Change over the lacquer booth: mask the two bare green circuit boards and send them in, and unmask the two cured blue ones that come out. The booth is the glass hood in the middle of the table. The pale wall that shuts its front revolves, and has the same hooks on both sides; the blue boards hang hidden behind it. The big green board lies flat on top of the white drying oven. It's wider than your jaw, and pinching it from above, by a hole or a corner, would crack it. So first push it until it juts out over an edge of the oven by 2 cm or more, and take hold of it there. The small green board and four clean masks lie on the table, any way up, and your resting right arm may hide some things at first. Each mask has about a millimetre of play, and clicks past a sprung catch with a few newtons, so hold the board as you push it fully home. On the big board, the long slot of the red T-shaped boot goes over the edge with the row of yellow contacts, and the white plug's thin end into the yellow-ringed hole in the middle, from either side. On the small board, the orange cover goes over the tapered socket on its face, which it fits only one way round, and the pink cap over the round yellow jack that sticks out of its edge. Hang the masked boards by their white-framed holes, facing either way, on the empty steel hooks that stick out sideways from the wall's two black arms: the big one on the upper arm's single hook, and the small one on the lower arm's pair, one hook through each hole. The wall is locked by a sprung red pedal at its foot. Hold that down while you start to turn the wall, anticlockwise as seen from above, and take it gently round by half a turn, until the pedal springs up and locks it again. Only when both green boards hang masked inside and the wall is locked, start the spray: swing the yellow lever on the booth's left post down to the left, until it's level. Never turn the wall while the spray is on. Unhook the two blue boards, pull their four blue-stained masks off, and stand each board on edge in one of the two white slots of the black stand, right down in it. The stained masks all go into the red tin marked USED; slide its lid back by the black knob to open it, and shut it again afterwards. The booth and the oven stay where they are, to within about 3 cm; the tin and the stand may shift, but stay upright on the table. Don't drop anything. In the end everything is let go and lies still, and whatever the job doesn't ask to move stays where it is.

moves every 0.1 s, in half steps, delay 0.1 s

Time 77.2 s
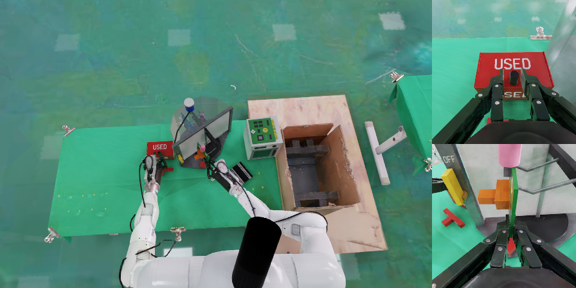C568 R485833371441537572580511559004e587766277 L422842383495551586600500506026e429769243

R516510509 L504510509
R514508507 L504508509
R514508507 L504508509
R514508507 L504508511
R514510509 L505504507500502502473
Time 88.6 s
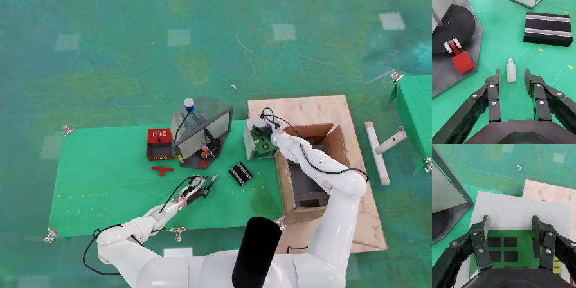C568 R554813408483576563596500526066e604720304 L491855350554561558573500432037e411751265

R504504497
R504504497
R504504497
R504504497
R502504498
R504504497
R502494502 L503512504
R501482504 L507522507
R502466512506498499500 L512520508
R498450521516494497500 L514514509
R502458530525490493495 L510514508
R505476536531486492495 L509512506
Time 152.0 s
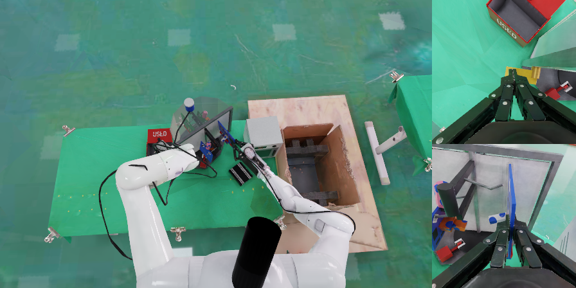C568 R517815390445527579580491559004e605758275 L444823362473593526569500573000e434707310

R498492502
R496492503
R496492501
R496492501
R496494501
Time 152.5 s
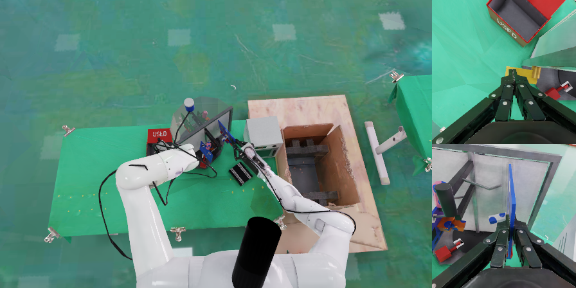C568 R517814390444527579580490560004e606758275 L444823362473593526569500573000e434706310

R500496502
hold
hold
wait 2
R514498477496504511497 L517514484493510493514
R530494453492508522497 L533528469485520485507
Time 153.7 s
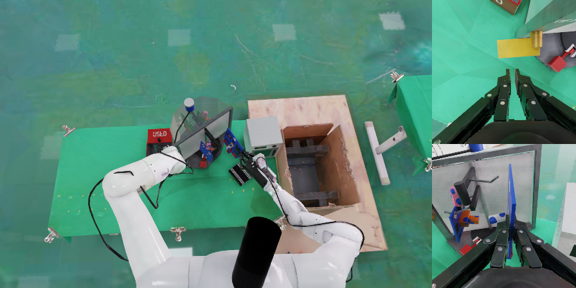C568 R524816374445522581583518552004e612759265 L453836354497598520586493551008e422712303

R495522432489500518497 L499556504509522486509
R491522433491498516497 L500554510514524489509
R487520433491498518497 L500552510516526491500
R483520434493496518497 L502548508519526492507
R475518434491492518497 L499542504519524494505
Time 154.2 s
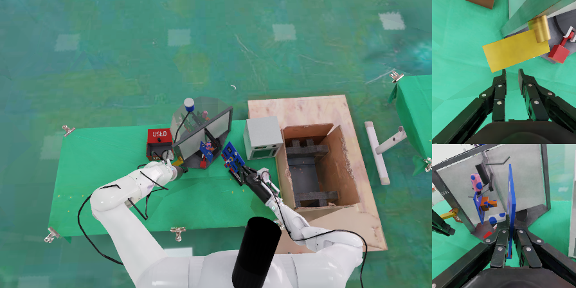C568 R523821358441518578578536551004e612761259 L454850357513594531594478528021e411722292

R465512436493490518497 L502534502520522496507
R460508443493490518497 L504530499522522496505
R453506448493490518497 L505522495524524495507
R454502454495490515497 L503516493524524497505
R460500463496490513497 L504510487524524499506
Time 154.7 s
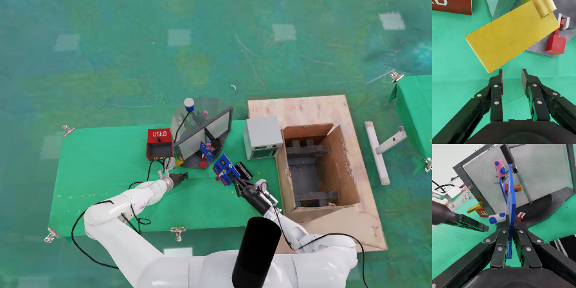C568 R513823344432513572567551554004e607764258 L457856357525586545596471502030e405731279

R463500469496492511497 L507504482526524499500
R469500476498494509497 L506498476524524499506
R473498479498494509497 L505494475525524501500
R478500482497494507497 L507486474525522503508
R481500485499496506497 L509486466523520504506
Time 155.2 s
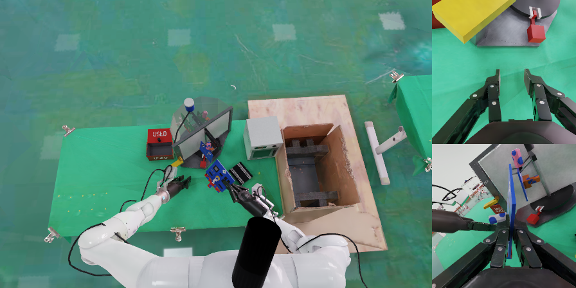C568 R507823338427510567559557556004e603767258 L460855351537574557593474474039e400739260

R484498489 L513478463525522503505
R483498487499498504497 L515476460525524505500
R485500487497496505497 L512474459525524505500
R487502488499496504497 L516472458527524505500
R486500489499498504497 L520472455527524505500
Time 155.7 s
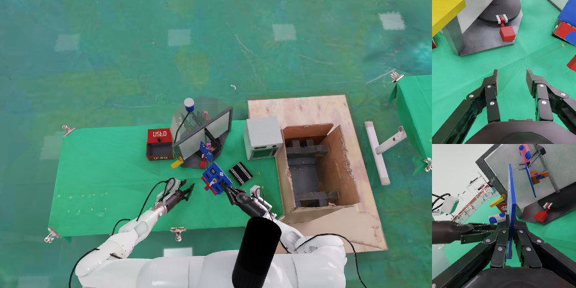C568 R504823336425507566556560557004e600768258 L465847342548560564585487449043e401745243

R484498489499498504497 L524472455527524503500
R490498490 L523474463525522503500
R495500497 L524478467521520504500
L524482477519518502500
L519488482517516503500
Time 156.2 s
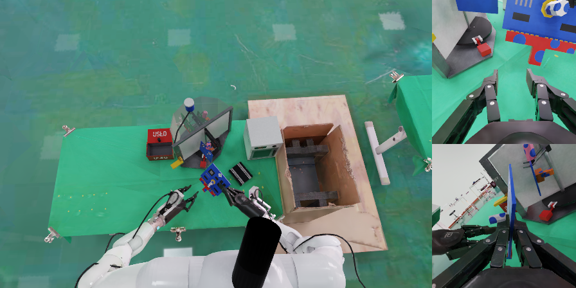C568 R503823335424506565555561558004e599769258 L472840333559548565573502432043e403748234

R497500496 L518490486513512502500
R497500496 L515490493511508502500
L511494496509508502500
L511496494509506502500
L511498496509506502500
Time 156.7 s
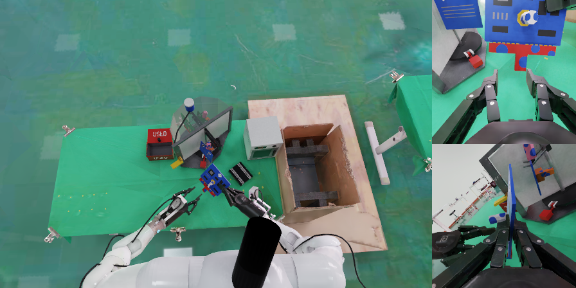C568 R502823335424506565555561558004e599769258 L476838331564542564567511427043e405751234

L513498493506506501500
L509498496507506503500
L513498495506506501500
L507500496
hold
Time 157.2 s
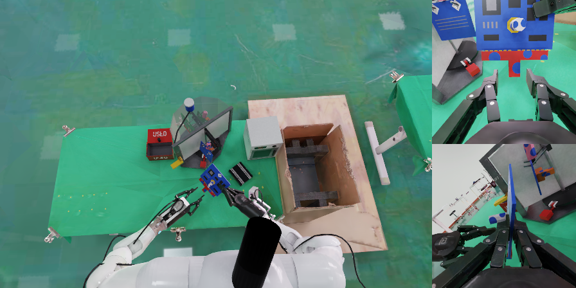C568 R502823335424506565554561558004e599769258 L480837330567539564564514424043e407753235

L498504498
L498504498
hold
hold
hold
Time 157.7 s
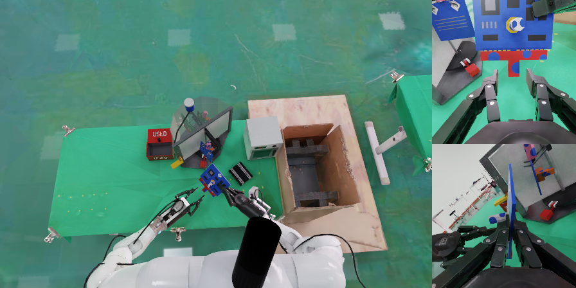C568 R502823335424506565554561558004e599769258 L479837330567539564564514424043e408754235

L507506505
L516510511
L519510513
L514510511
L510510510
L510508508
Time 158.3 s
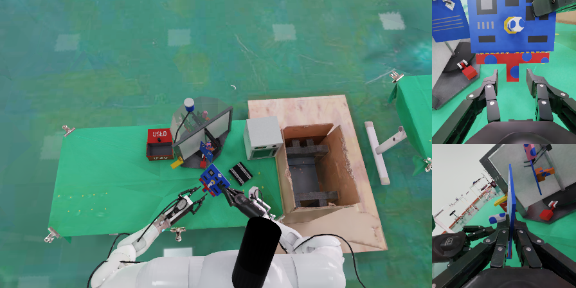C568 R502823335424506565554561558004e599769258 L483839332567539564564515424043e410756237

L510508508
L510508508
L508506509
L508506509
L504504507498498502460
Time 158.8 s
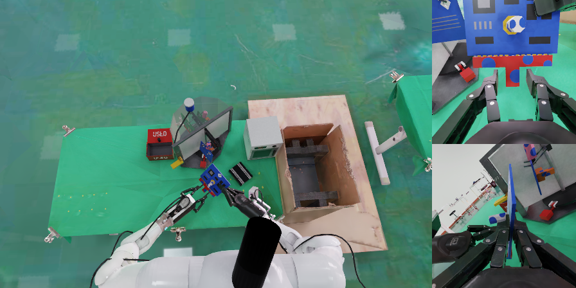C568 R502823335424506565554561558004e599769258 L486841335567539564564515424043e411757238

L501502504498498500460
L498500498500500500469
L496502499500500500481
L496502501500500500481
L496502501500500500481
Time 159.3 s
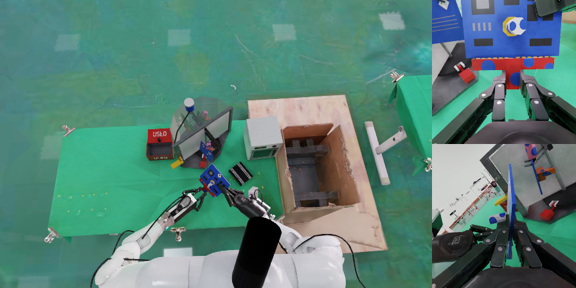C568 R502823334424506565554561558004e599769258 L486841335567539564564515424020e411758239

hold
hold
hold
L496506499
L495508497
L493512495
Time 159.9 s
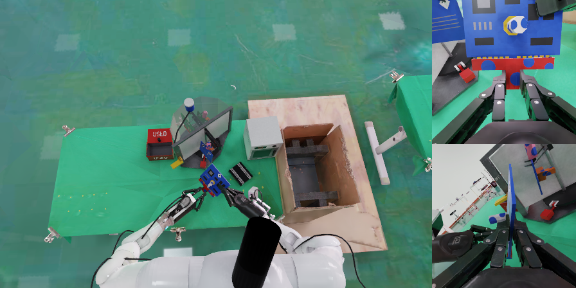C568 R502823334424506565554561558004e599769258 L486841335567539564564514424020e412758239

L491514496
L495508497
L500502498
L499504496
L499504496
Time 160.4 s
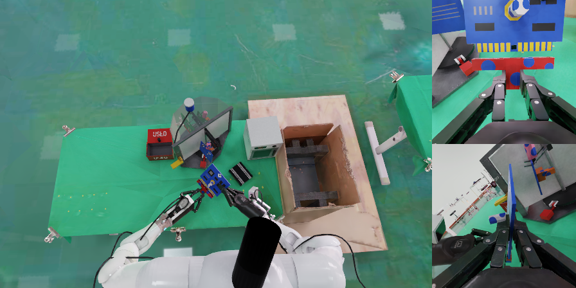C568 R502823334424506565554561557004e599769258 L483845334566540564564515425020e413759240

L501504496
L500504498
hold
L504498499
L506496499
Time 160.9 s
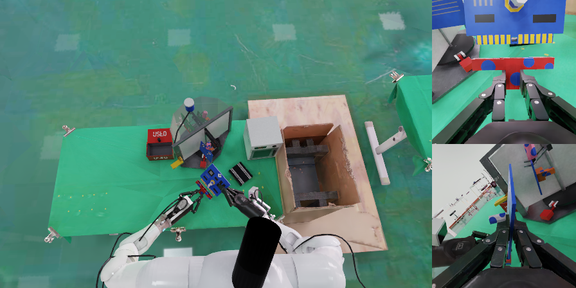C568 R502823334424506565554561557004e599769258 L482846333566540564564515425020e415760241

L506496499
L506496499
L506496499
L504496499
hold
hold
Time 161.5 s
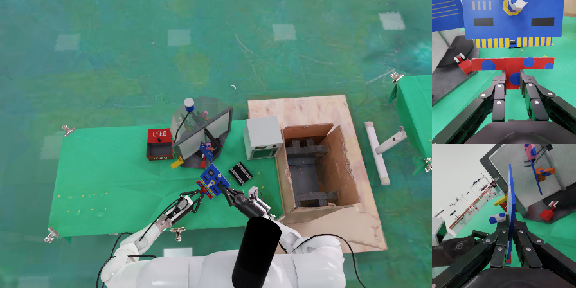C568 R502823334424506565554561557004e599769258 L483846333567539564564515424020e414760242

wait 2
L479504506505508513490
L462508514509518525490
L452504524512522528490
L455502521512522528490
L457500521510522531490
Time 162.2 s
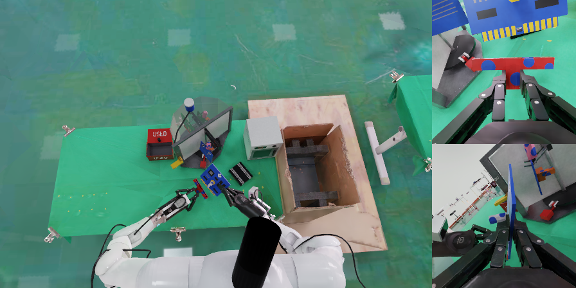C568 R502823334424506565554561558004e599769258 L475847336567548557548531418020e409755248

L458500523510522531490
L458498525512522528490
L457500521512522528490
L458500523512522530490
L458500523512522530490
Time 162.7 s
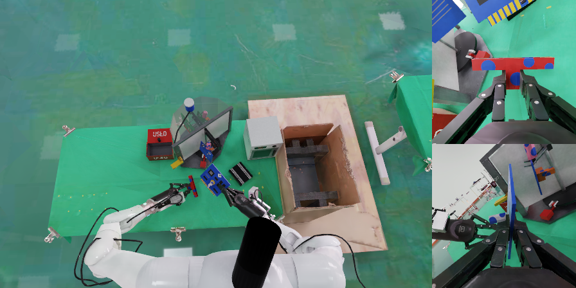C568 R502823334424506565554561557004e599769258 L464848341563560549520548415020e403746256

L460500524512522528490
L460500524512522530490
L460500524514520530490
L460500524514520528490e490480512
L460502522512520528490
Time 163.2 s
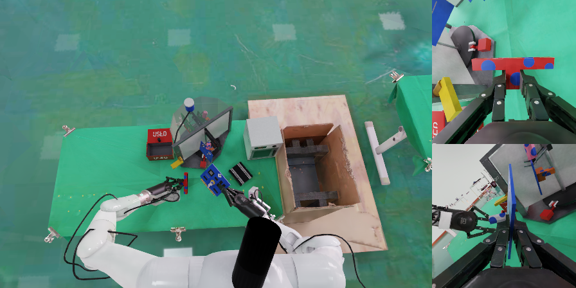C568 R502823334424506565554561558004e599769258 L454849345555571544489558420020e400739261

L461498528514522530490
L460498526514522530490
L460500526514520530490
L461500528514520530490
L461500528512520530490
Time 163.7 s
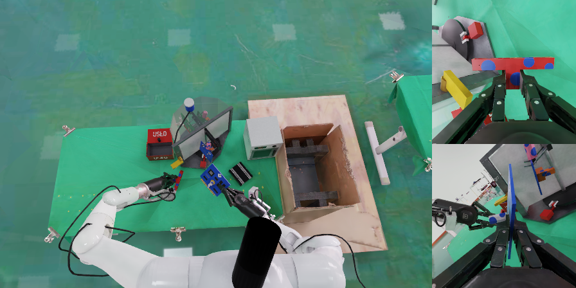C568 R502823334424506565554561558004e599769258 L444850351543579544458560432020e398734265

L461498532514520530490
L462496534514520530490
L462494536514520530490
L463488540514520530490
L463486542512520530490
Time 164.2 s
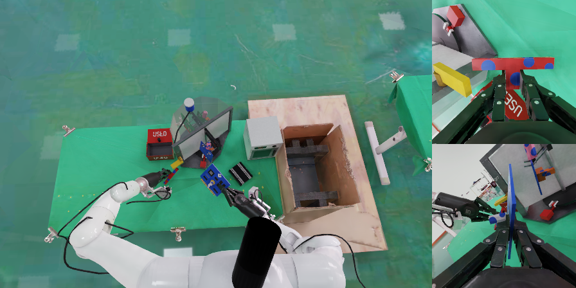C568 R502823334424506565554561558004e599769258 L435849359529584546432552448020e398729270

L464484544514520530490
L471480551514522530490
L476480552512522530490
L483474560512522530490
L487474558512522530490
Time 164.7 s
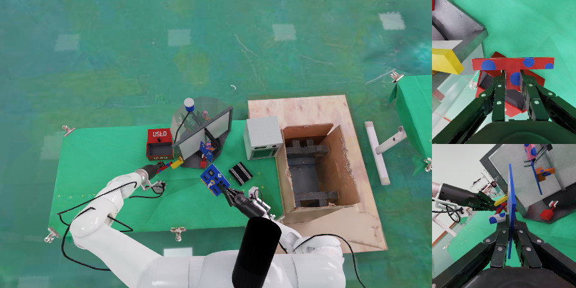C568 R502823334424506565554561558004e599769258 L426845371515585551412535467020e400725276

L490476561512522530490e518504527
L489478559510520531490e521512524
L494484552509516525490
L497488545508514521490
L496490540507510515490
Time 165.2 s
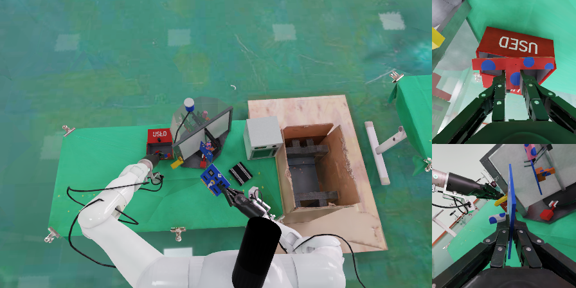C568 R502823334424506565554561558004e599769258 L424841382504583556403516483020e404725283

L497490537505510513490
L498492531504508511490
L501494526504506509490
L498496519504504507490
L497498517503504505490
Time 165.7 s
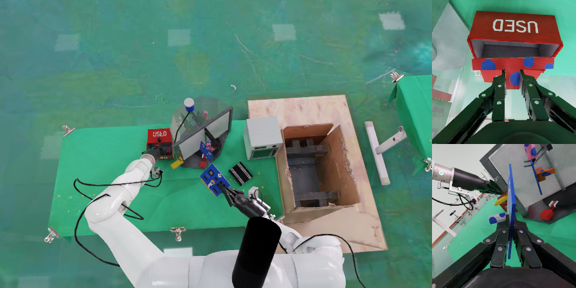C568 R502823334424506565554561558004e599769258 L423840390499581559401505491020e408727287

L499498516503504505490
L501500516503502505490
L501500514501504506490
L499498515501504506490
L500496512
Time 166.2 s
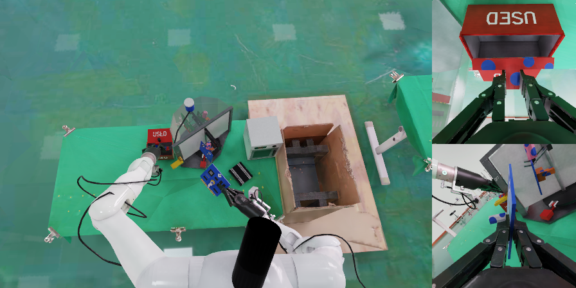C568 R502823334424506565554561558004e599769258 L421840393496580561400500494020e410728288

L504496507
L501496504
L501496504
L501496504
L501498504
L501498504
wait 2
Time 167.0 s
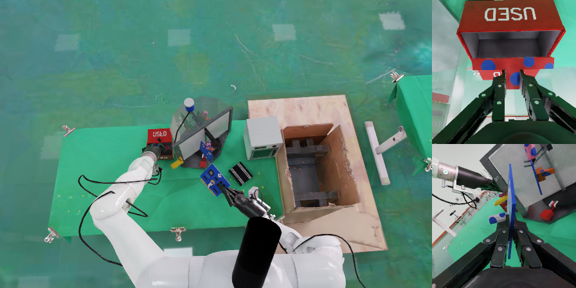C568 R502823334424506565554561558004e599769258 L422840394496579561400500494020e411729289

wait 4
L502522502
L503546504500502500490
L505556497
L503550493
L503542495
L501538494
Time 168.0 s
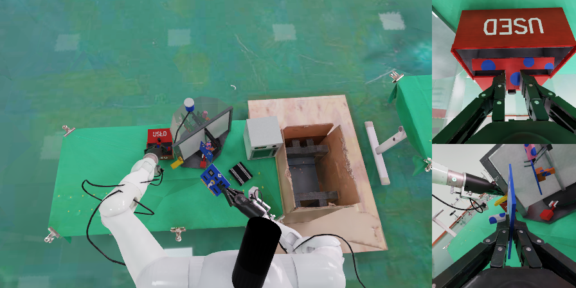C568 R502823334424506565554561558004e599769258 L422850395497579561400500495020e416734291

L501530496
L501526494
L501522494
L501522494
L501514494
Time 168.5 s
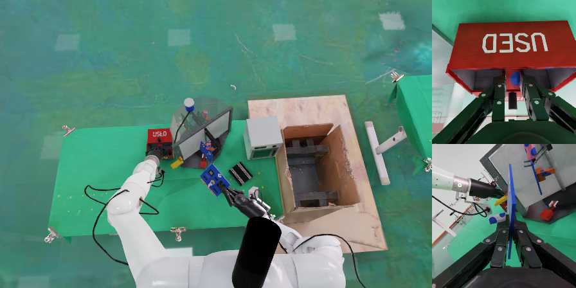C568 R502823334424506565554561558004e599769258 L422855395497579561400500495020e420737292

L501514494
L499516494
L499520494
L501520496
L501514496
